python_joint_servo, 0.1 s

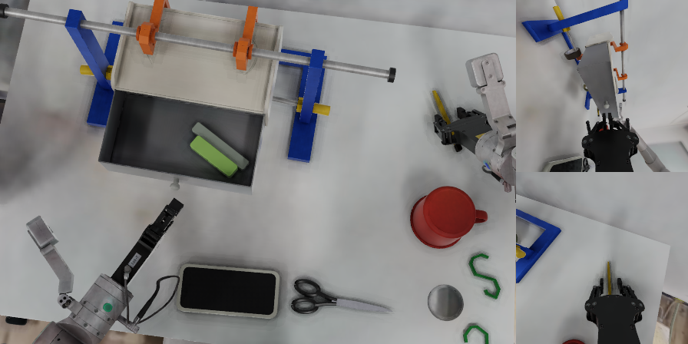R joints 66 54 -96 -82 83 22 -4, 549 -265 26, 58 27 -77, 43 -90 1, 34. L joints 17 75 54 -128 -130 -39 -34, 311 162 138, 89 -44 -8, 0 -18 98, 6. Camera 129 14 1100, 25 3 -97, 13 -99 0
right.servo_j([1.144, 0.951, -1.671, -1.426, 1.445, 0.385, -0.071])
right.gripper.move(0.034)
left.servo_j([0.301, 1.314, 0.943, -2.235, -2.268, -0.679, -0.598])
left.gripper.move(0.006)

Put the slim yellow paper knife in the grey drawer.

right.servo_j([1.135, 0.930, -1.673, -1.400, 1.442, 0.375, -0.066])
right.gripper.move(0.033)
